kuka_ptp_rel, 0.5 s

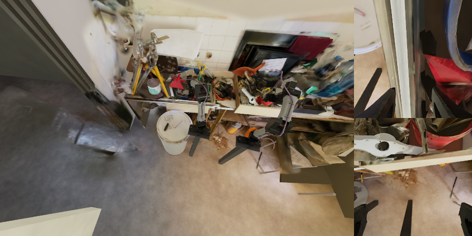R joints -13 75 91 -79 -6 -12, 277 -275 306, 46 0 -89, 0 -100 0, 90. L joints 27 114 82 -58 2 -69, 334 392 65, 3 -3 -100, 99 10 3, 37. Camera -561 309 1149, 49 13 -86, 26 -97 0

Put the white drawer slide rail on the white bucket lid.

L: PTP_REL {A1 0.12, A2 -0.05, A3 -0.15, A4 0.12, A5 0.21, A6 -0.17}
L: GRIP(35.6)
